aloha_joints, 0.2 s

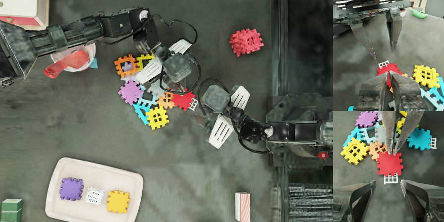R joints 0 -10 67 -82 17 110, 58 -191 40, 28 50 -82, 85 -52 -2, 40. L joints 26 55 -31 117 -67 -74, 100 -142 40, -65 -53 -54, -63 78 -1, 0. Camera 13 3 840, 4 -13 -99, 0 -99 13
[0.458, 0.966, -0.534, 2.043, -1.168, -1.300, 0.00, -0.003, -0.175, 1.169, -1.437, 0.289, 1.916, 0.79]

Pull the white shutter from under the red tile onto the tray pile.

[0.450, 0.972, -0.539, 2.039, -1.174, -1.297, 0.00, -0.005, -0.162, 1.183, -1.447, 0.291, 1.921, 0.80]
